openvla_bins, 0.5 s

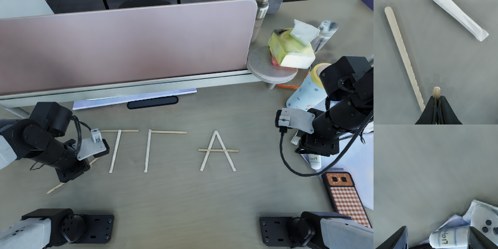R 315 50 453, 1 45 89, 37 -83 42, 49. L -313 132 505, 0 47 88, 60 70 -38, 4. Camera 554, -1 -44 -90

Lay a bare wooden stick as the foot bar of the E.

128 128 128 128 128 128 129 128 128 128 127 129 129 0
